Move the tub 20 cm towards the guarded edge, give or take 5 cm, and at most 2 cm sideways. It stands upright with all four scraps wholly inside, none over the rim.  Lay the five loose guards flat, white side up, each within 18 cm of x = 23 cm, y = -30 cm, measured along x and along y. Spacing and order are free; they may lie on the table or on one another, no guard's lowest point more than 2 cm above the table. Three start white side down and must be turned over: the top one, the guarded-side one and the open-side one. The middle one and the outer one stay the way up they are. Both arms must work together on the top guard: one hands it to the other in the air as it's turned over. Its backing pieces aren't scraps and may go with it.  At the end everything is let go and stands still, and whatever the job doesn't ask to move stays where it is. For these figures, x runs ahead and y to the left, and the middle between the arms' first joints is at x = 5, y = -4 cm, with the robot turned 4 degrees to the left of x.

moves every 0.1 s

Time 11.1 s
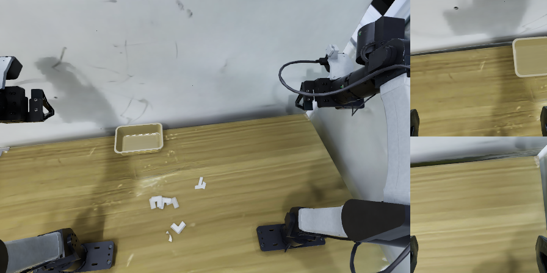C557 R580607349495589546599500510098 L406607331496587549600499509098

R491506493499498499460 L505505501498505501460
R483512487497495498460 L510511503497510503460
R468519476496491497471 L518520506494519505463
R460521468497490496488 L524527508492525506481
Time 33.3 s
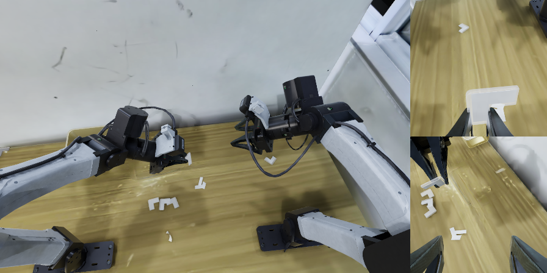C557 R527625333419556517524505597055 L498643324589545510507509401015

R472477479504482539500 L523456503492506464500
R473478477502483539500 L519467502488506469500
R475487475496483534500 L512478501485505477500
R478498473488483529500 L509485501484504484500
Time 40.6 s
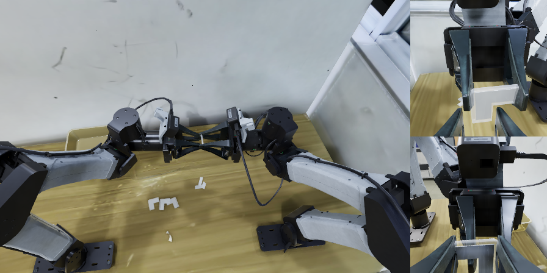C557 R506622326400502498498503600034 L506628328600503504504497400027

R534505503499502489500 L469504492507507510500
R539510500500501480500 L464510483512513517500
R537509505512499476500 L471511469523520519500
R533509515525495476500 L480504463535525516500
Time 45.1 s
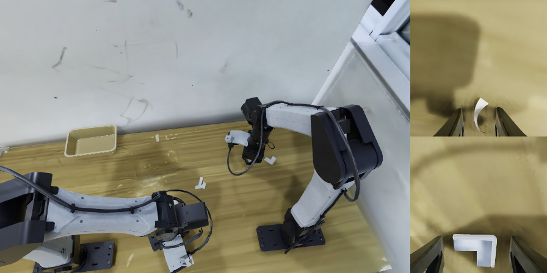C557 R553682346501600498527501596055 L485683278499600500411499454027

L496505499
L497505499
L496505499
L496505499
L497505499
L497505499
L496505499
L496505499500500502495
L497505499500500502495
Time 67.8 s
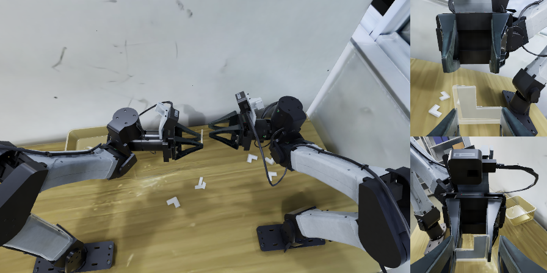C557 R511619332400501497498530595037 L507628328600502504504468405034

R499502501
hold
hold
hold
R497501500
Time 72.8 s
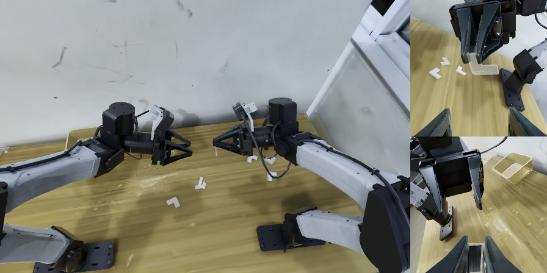C557 R516631331403523497511557581014 L498633325597525503514453413046

R532502505535489477500 L474510486515503525495
R532518508534488472500 L479522486516503528494
R533535512531488467500 L481531487514502531494
R534541515527488464500 L482535488511501533494
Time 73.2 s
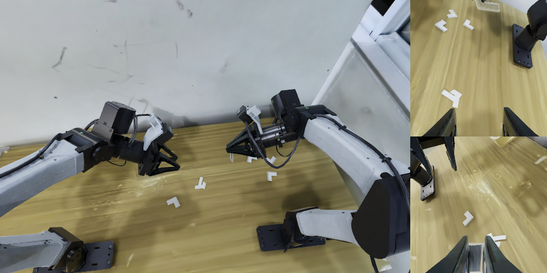C557 R526637328414551493518541589014 L490641316583555500525462411037

R534542514521490463500 L483536487509501534494
R536543513515493462500 L482537488507499535500
R537544511510495461500 L480538487505498536500
R537544509507496460500 L479539487504497537500
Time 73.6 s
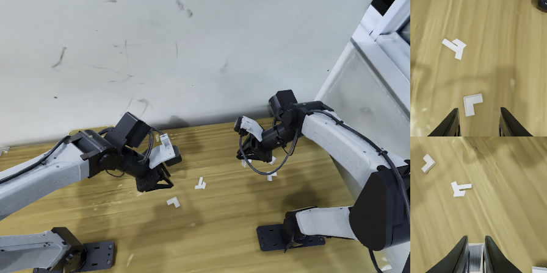C557 R537651330441581497524521595014 L485652307557582499533476409033

R537545507505497460500 L478541488502496537500
R538547505503498460500 L481546491500494538500
R538550502501499459500 L484549493500493539500
R532550501500500462500 L491546499500492536500
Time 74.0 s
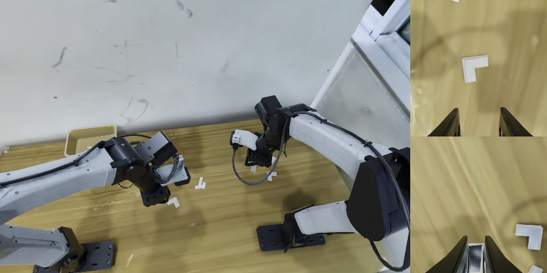C557 R546665331477597498524507597014 L480665301521598497539489409033

R527547501500501466500 L496542503501492532500
R519541501500502477500 L500537507502493521500
R513537500500503487500 L502534506502494512500
R508527499500502493500 L500526504502495506500
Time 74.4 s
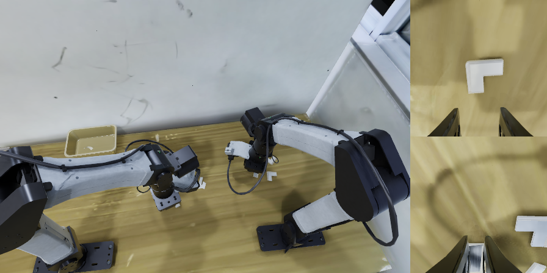C557 R551677332499600501526500597014 L482675302501600499544499410033

R505520496498501496500 L500522501500497504500
R502513496498500498500 L496517498499498504500
R501509497 L493515497498498504500
R500507497 L493513496498498504500
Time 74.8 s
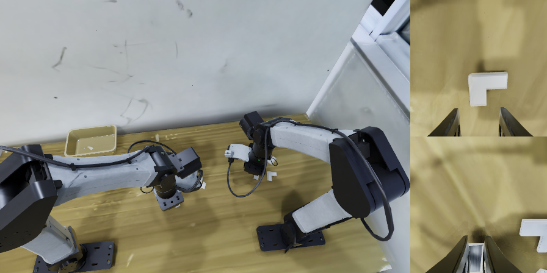C557 R552680332501600501527499596014 L483677303501600501545500410033

R500506497 L493513496498498504500
R500506497 L492513496498498504500
R500506497 L492513496498499504500
R500505497 L492511496498499504500
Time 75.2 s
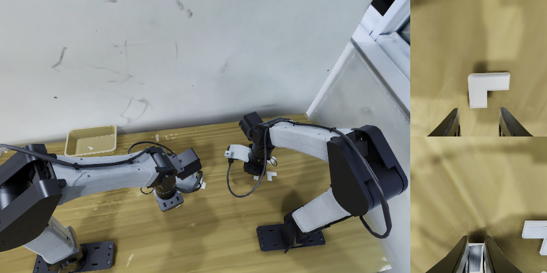C557 R552681331501600500527500596014 L482679302499600500545500411033

R500503498 L495507497
L498503499
hold
hold
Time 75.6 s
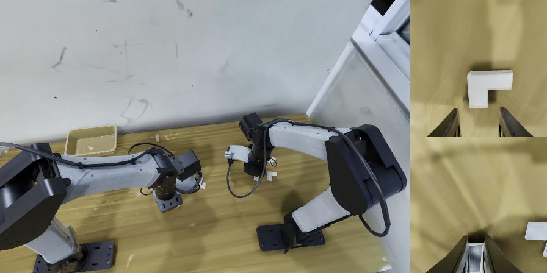C557 R552682331502600499527500596014 L482680302498600499546500411033

hold
R499500500500500500522 L500504500
R499500500500500500522 L501506501
R499500500500500500512 L501507501
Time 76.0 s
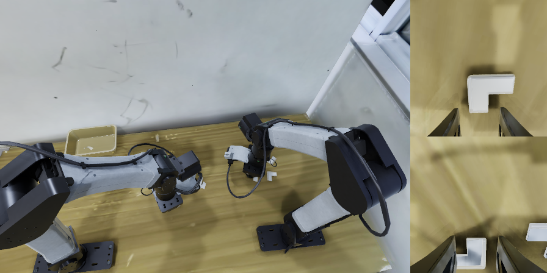C557 R552682331502600499526500596035 L482681302498600499546500411033

L502507502
L502507502
L500506501
L498505499
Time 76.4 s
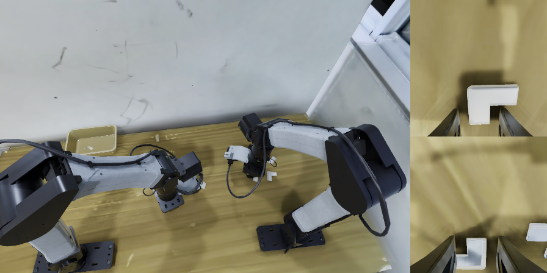C557 R552682331502600499526500596035 L482683303498600499546500411033

L498503499
L498503499
L498503499
L498503499
L498503499
L498503499
L498503499
L498503499
L498503499500500500495
L498503499500500500495
L497503498499500500494
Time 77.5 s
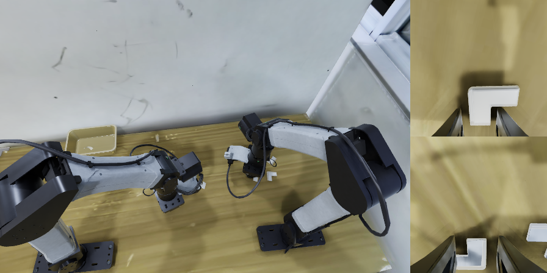C557 R552682331502600499527500596035 L483683303498600500546501411028

L497503498499500501494
L497503498499500501494
L497503498499500501494
L497503498499500501494
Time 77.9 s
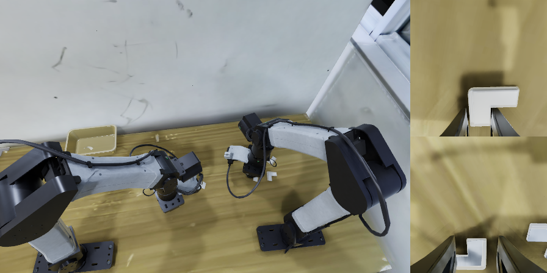C557 R552682331502600499527500596035 L483683303499600500546501411020

L497503498499500501494
L497503498499500501494
L496503498499500501494
L496503498499500501495
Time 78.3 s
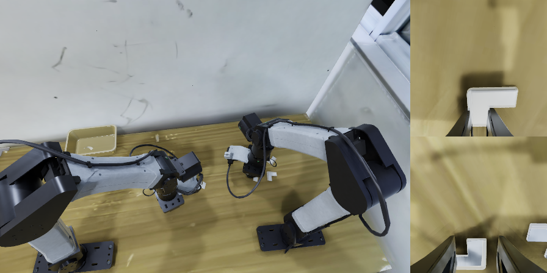C557 R552682331502600499527500596035 L483683303499600500546501411015

L496503498499500501495
L496503498498500501495
L496503498498500501507
L496503498
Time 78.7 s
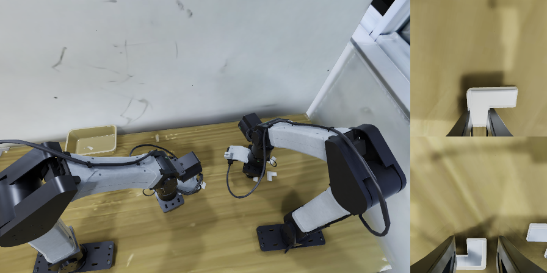C557 R552682331502600499527500596035 L483683303499600500546501411014

L496503498
L496503498
L496503498
L496503498
L496503498
L496503498
R500488500 L499491500
R500476500 L502479501
R494462502502499509500 L509467507502503490500
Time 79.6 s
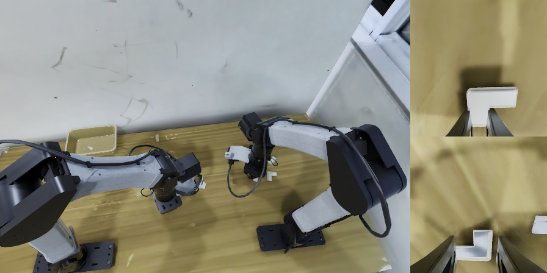C557 R552679329503600496527503596035 L480682301495600498546500411015

R487451506506498518500 L522456516508505476500
R478447504507496529523 L527446519510508465500
R473447502506494535523 L523444519510509461500
R468448498505491539511 L521448519509511461500
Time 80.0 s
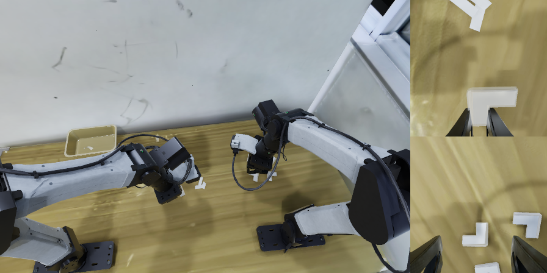C557 R547665331478597503526503597058 L488669309529595510542497409015

R464446495505490541500 L521450516508513462500
R463444494506490543500 L522450514508515461500
R462441494507490544500 L523448513508516461500
R463439493507490544500 L522447511508516460500
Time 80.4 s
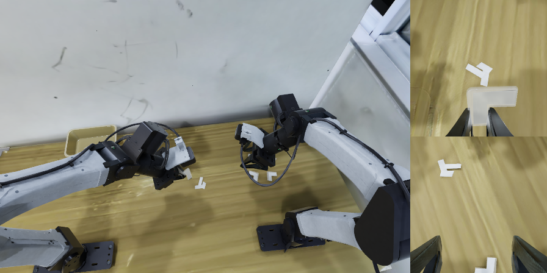C557 R538651329442581504518508598059 L495656318565574516532493405015

R464437492507490544500 L522446510509517460500
R465435493507491545500 L520445507508517460500
R466434493507491545500 L519445506508517460500
R468436489505491545500 L516454503505516465500
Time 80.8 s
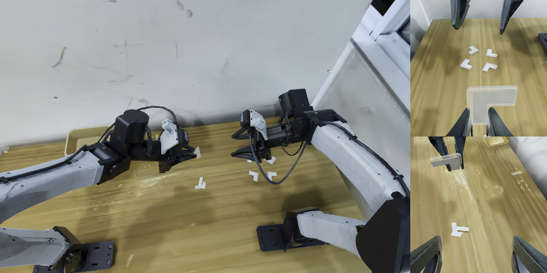C557 R527633331413549507507499600059 L503638326593533517518501402015

R471441483500491544500 L512466500499515471500
R473452478493491539500 L508475499496513478500
R474464472485489534500 L505480499495511483500
R477489472474490520500 L502487499494508489500
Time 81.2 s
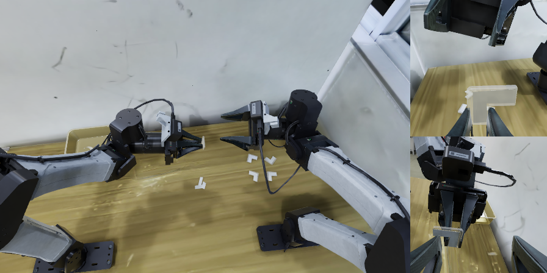C557 R518614330400505504502474596059 L508630328600506507507503400015

R478511479466492509500 L500491500495506493500
R482518490470496502500 L498494500496504496500
R487517497478500499500 L497494500497502498500
R494510501487503498500 L497495501
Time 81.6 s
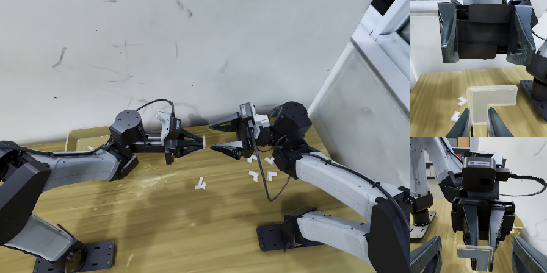C557 R512617326400501495495496600059 L508629328600503504504498400015

R498507502493503499500 L497494501
R500506502496503499500 L497494501
R500505501497502499500 L497494501
R501505501497502499500 L498494501
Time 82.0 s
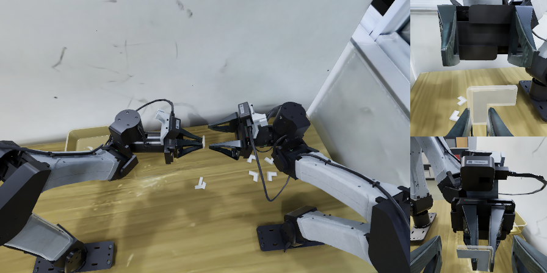C557 R511617326400501496496499600059 L508629328600502504504497400015

R501505501497502499500 L499494501
R501505500 L499494501
R501503500 L500494501
L500495501
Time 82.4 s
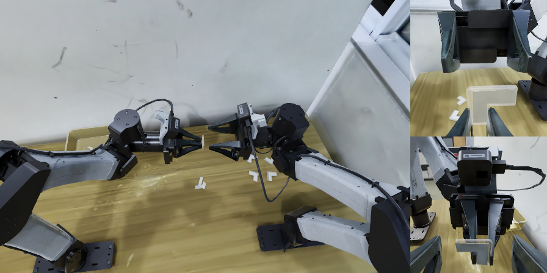C557 R511619326400502498498502600059 L507629328600502503504497400015

L500495501
L500495501
L500495501
L501495501
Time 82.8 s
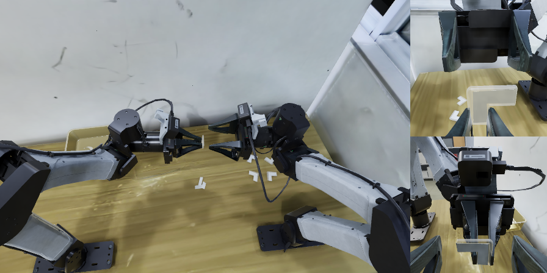C557 R511618326400502498498502600059 L507629328600502503504497400015

L501496500
L500497500
hold
hold
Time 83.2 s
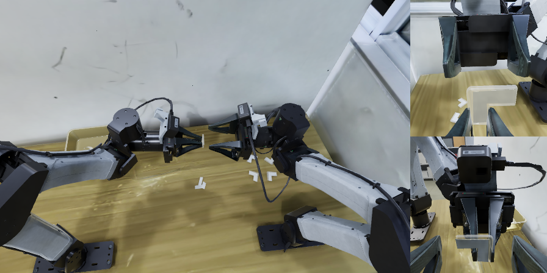C557 R511618326400502498498502600059 L507628328600502503504498400015

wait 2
R497502498
R494503497
R491504497
R491503500
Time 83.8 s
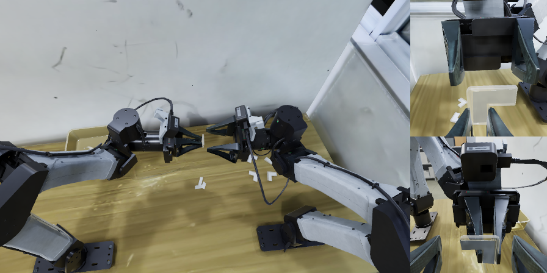C557 R510619325400502497497502600059 L507628328600502503504498400015

R491503502
R492504503
R492505503
R492504503
